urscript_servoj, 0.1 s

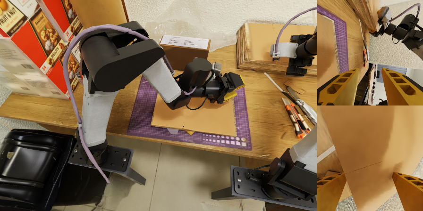R joints -17 122 84 -24 -6 -103, 489 -391 67, 48 -3 -88, 88 -3 48, 94. L joints -50 121 49 56 21 -83, 283 -166 112, 30 -92 -26, 6 -25 97, 45. Camera -88 -7 581, 49 17 -85, 18 -98 -9
servoj([-0.2935, 2.1378, 1.4739, -0.4174, -0.1019, -1.8051]) # right
rq_move(0) # right
servoj([-0.8649, 2.1078, 0.8524, 0.9740, 0.3719, -1.4530]) # left
rq_move(132) # left

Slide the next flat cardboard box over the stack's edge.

servoj([-0.3104, 2.0719, 1.3428, -0.4018, -0.1084, -1.8206]) # right
servoj([-0.8719, 2.3830, 1.1775, 1.0452, 0.3459, -1.5320]) # left
rq_move(135) # left
